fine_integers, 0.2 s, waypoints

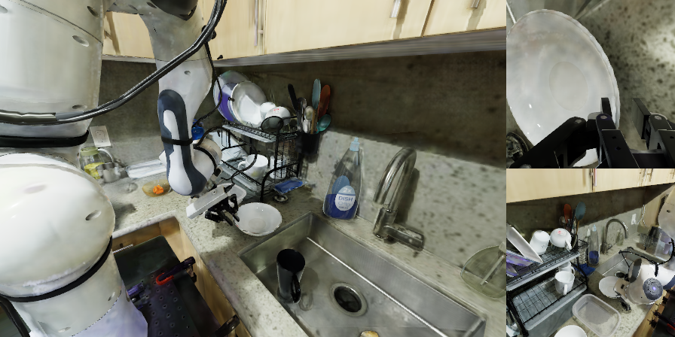R 407 141 33, 45 -32 -83, -69 46 -55, 26. Camera 56 -327 507, 63 66 -41, 73 -68 2
40711,14150,3308,-13096,24524,-7457,2628

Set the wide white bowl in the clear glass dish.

41056,13840,3196,-12838,24536,-7628,2554
